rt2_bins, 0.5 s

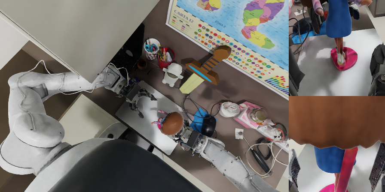R 282 -52 141, -10 98 14, 100 10 0, 87. L 284 61 164, -4 -100 -1, -99 4 -12, 86. Camera 202 30 856, 16 12 -98, 59 -81 0

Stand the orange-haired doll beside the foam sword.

0 130 95 127 127 128 129 72 128 98 110 125 128 123 72
